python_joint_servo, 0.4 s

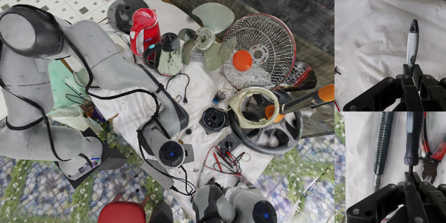R joints 2 -8 -8 -169 1 161 -16, 329 -308 58, 0 1 -100, -14 99 1, 6. L joints 42 52 -85 -147 71 122 -104, 270 -34 70, 1 1 -100, -10 100 1, 10. Camera 241 -52 875, 21 22 -95, 71 -70 0
right.servo_j([0.039, -0.131, -0.142, -2.943, 0.012, 2.814, -0.273])
right.gripper.move(0.006)
left.servo_j([0.738, 0.915, -1.491, -2.565, 1.242, 2.129, -1.816])
left.gripper.move(0.010)

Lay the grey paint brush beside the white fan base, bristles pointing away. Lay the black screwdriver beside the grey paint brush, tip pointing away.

right.servo_j([0.009, -0.197, -0.134, -2.957, -0.048, 2.764, -0.224])
right.gripper.move(0.000)
left.servo_j([0.732, 0.923, -1.482, -2.559, 1.240, 2.136, -1.813])
left.gripper.move(0.000)
